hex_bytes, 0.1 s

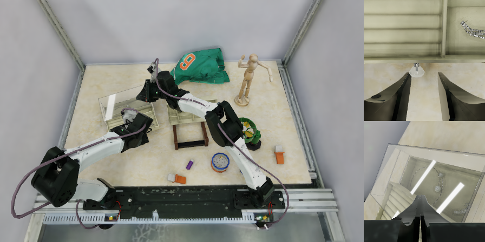R -228 832 612, -87 30 39, 48 67 57, 0. L -224 902 426, -19 78 59, 94 -3 33, 35. Camera 952, -3 87 50, 100 3 0

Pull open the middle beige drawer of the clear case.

8457BD7CC80780C80AFFF7FE7FA8017F07FF804932
